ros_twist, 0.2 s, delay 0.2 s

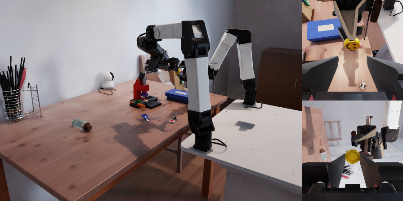R 276 17 220, 11 98 14, 1 -14 99, 29. L 281 61 234, -15 -73 -67, -98 18 3, 46. Camera -343 1109 502, 55 -77 -33, -81 -58 1

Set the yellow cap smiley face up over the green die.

right_twist: {linear: {x: 0.000, y: 0.000, z: 0.000}, angular: {x: 0.01, y: -0.01, z: 0.00}}
right_gripper: {position: 0.000}
left_twist: {linear: {x: -0.006, y: -0.030, z: -0.006}, angular: {x: 0.00, y: 0.00, z: 0.00}}
left_gripper: {position: 0.046}
